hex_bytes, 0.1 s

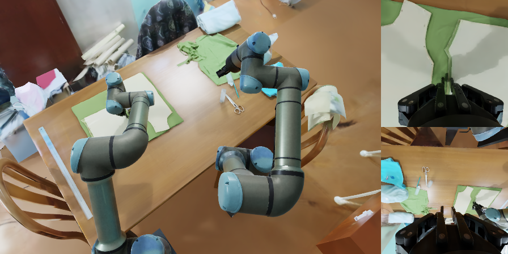R 139 867 784, -30 88 36, -77 -1 -63, 24. L -364 1244 812, 0 100 0, -73 0 -69, 18. Camera 1276, 0 86 50, 100 0 0

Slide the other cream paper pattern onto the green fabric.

800800800800800800BA3800800800800800800B86
